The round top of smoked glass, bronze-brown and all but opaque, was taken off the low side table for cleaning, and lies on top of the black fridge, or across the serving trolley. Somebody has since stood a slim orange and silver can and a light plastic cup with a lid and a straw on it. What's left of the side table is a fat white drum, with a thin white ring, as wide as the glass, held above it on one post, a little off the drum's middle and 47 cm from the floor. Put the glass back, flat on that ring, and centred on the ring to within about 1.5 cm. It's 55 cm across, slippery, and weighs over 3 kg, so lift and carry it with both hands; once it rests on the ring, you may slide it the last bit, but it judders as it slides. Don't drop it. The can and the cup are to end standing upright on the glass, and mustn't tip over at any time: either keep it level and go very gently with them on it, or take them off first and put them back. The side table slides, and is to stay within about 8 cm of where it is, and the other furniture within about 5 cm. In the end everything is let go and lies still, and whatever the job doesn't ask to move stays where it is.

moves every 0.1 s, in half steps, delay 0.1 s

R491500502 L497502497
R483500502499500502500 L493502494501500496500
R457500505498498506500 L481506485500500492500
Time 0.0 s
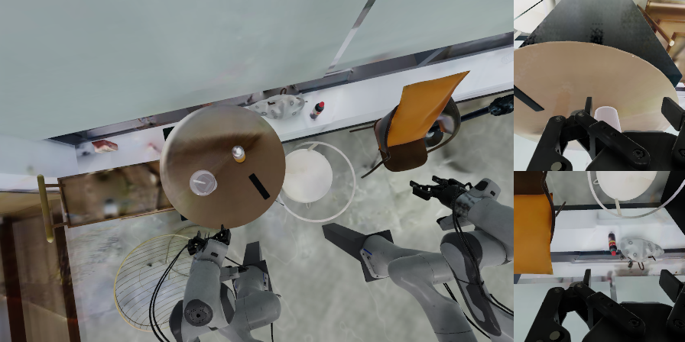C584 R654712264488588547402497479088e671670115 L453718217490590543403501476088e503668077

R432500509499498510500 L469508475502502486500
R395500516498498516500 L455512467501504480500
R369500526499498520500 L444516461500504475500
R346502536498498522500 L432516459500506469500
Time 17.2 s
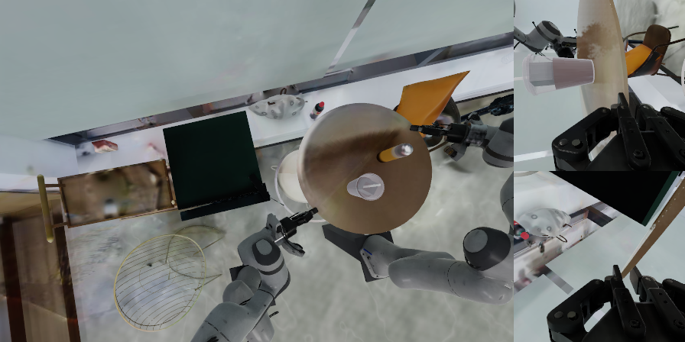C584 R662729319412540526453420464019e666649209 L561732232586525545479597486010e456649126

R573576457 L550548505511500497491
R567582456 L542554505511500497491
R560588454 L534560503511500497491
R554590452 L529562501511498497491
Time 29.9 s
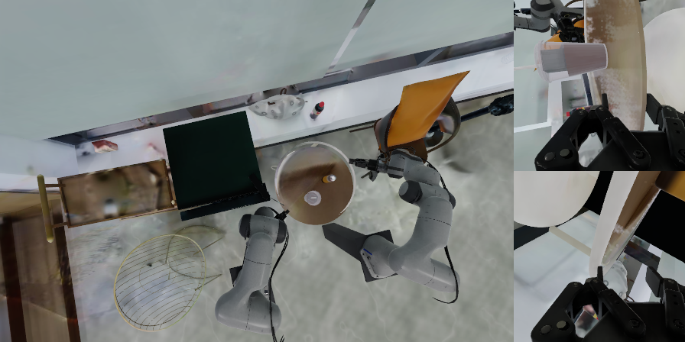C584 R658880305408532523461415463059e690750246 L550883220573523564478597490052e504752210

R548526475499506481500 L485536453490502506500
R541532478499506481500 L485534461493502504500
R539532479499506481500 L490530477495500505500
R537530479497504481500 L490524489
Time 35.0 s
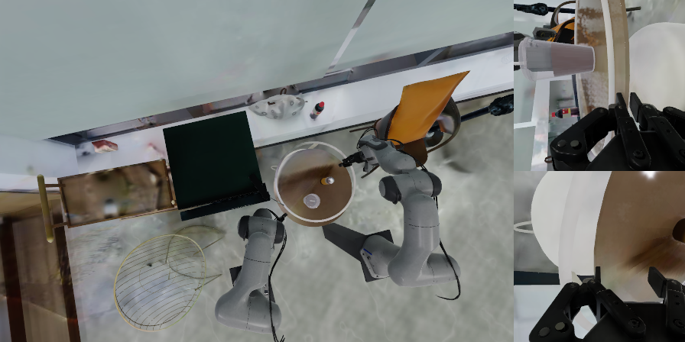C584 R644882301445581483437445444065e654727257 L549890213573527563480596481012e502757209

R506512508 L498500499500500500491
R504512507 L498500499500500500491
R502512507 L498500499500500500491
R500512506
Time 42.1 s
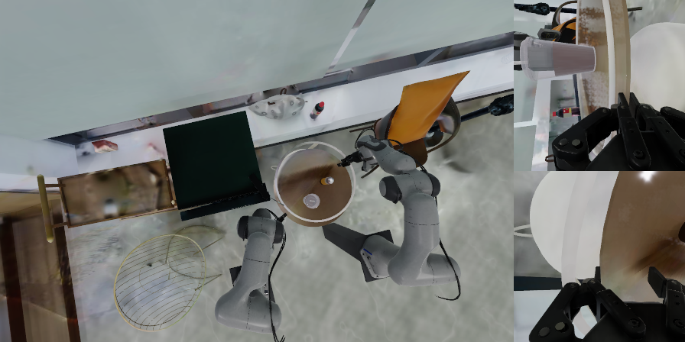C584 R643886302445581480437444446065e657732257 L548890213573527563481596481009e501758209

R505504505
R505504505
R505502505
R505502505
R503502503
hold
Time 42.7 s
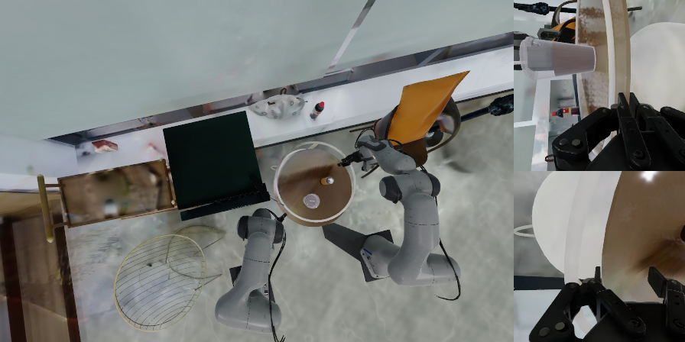C584 R644886302446582481437445446065e657732257 L548890213573527563481596481009e501758209

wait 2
R503504503
R505506505
R503510505
R499512504
R493518502
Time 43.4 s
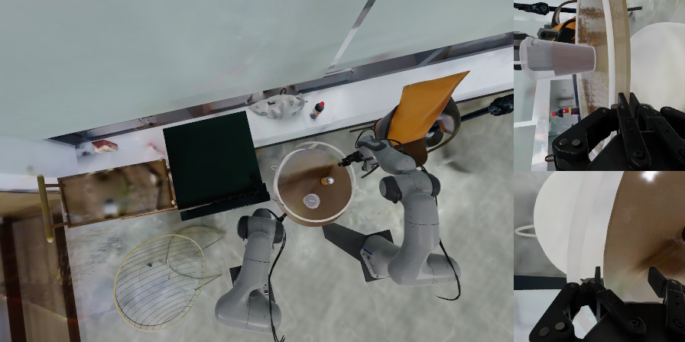C584 R644887302446582481436445446065e657732257 L548890213573527563481596481009e501758209

R490524499
R484532498
R480534497
R482532497
R484532500
R484530500
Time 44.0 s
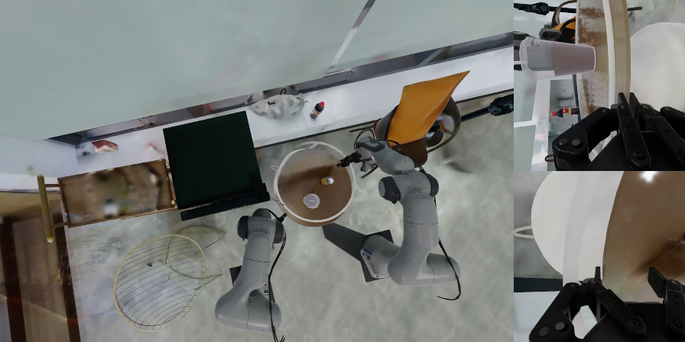C584 R643889301446582480437445446065e656734257 L548890213573527563481596481009e501758209

R483528502
R483528502
R483526502e505524497
R485524502e505520497
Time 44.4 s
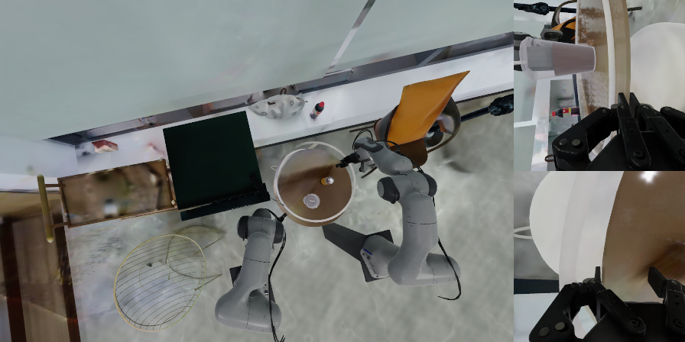C584 R641891301446582480437445446065e656735256 L548890213573527563481596481009e501758209

R489520501
R496516501
R499514502
R499512502
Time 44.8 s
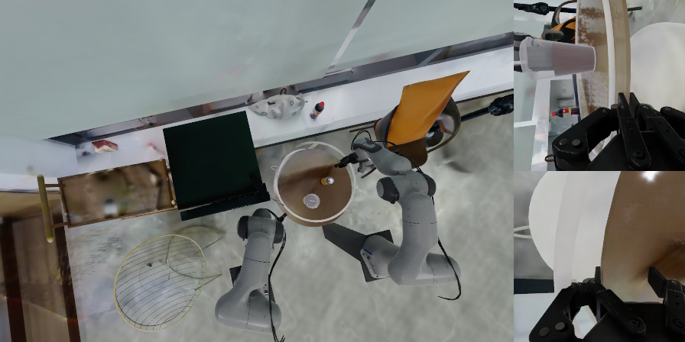C584 R640892301446582481436445446065e656736256 L548890213573527563481596481009e501758209

R498512501
R498512501
R499510502
R499508502
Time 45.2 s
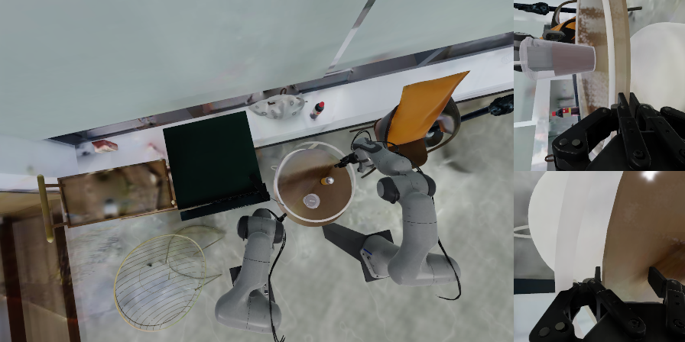C584 R640893301446582481436445446065e656737256 L548890213573527563481596481009e501758209

hold
hold
hold
hold
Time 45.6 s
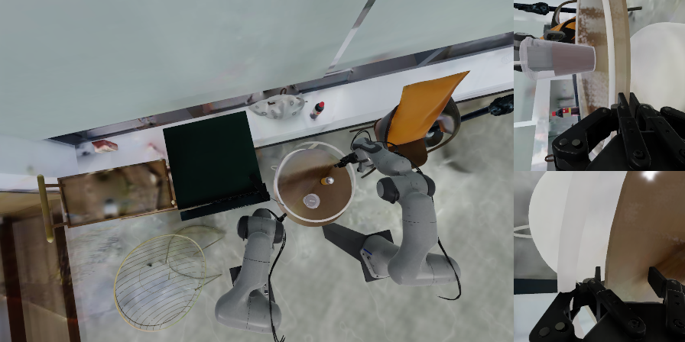C584 R640893301446582481436445446064e657738256 L548890213573527563481596481009e501758209

hold
R497500495
R494500492
R490500489
R487500486
R487498486 L502498501
R487498486
R485494486 L501494502
R484492483 L501492502
R482488481 L503488503
R485486479 L503486503
R489482480499500502500 L503482503
R491478481501502504500 L503478503
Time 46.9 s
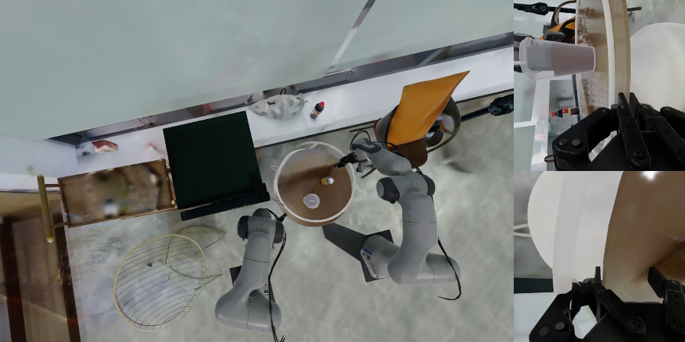C584 R639893301446582481436445446064e657738256 L548890213573528563480596480009e502757209

R492472483500504508495 L503474503
R495468486501506511495 L503472503
R497464489504508518492 L503468503
R494458490504510524495e547468504 L503464505
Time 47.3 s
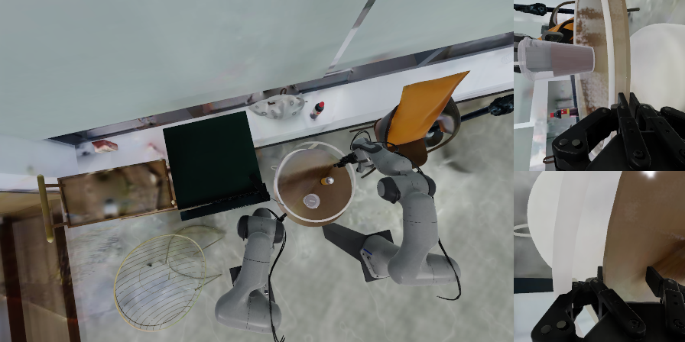C584 R639893302444581483436445447058e659738256 L548890213573529562479596479010e502756209

R496454493505512528491 L503460505
R493450494506514533494 L502458507
R493446496505514536491 L502454507505498497491e510472509
R488444497504514538495 L502450509507498498491e510470511
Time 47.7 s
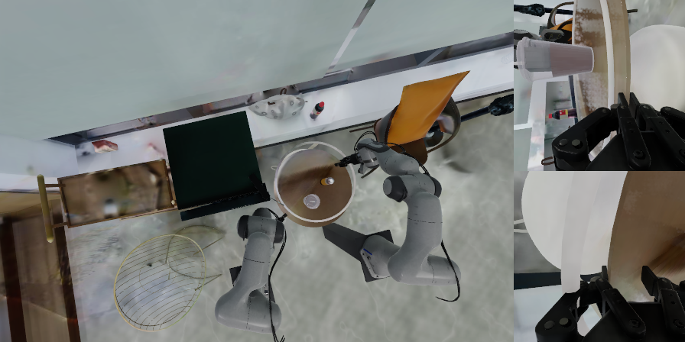C584 R641892302436576489437440451047e666738256 L548890212573530561479595478010e502755210

R486444498506516541491 L501448511507498496490
R482444504506516541495 L503444513507498496490
R480444507507518543492 L504442518508498494490
R478440513507518543495 L502438523510496494490
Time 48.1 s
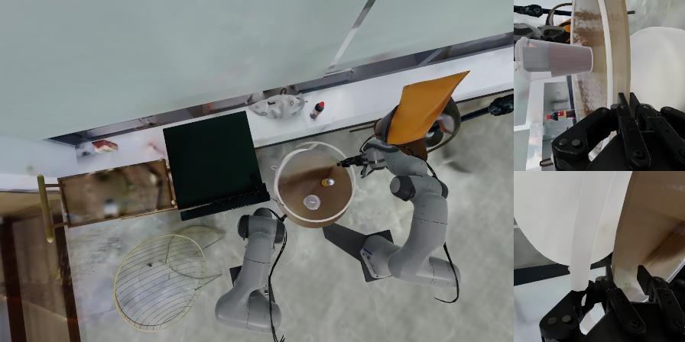C584 R643891302427568496440433456039e674740254 L548890211573532560478595477010e502755210

R479438517507518543462 L504436526510496494490
R476434521509518544467 L505434530510496492490
R475432524510516542468 L508432533510496492490
R470424527509516544478 L509428536512496493490
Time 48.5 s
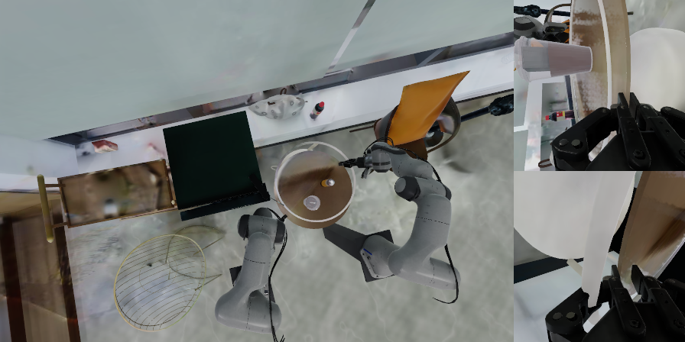C584 R646891302420560504443427461020e680744252 L548889210573533560477594476010e503753210

R467418531510514540481 L511426538512496493490
R467416531509512537482 L511422538513496491490
R465416530510510534483 L511422538513496491490
R465414530510508532490 L511422536513496491490
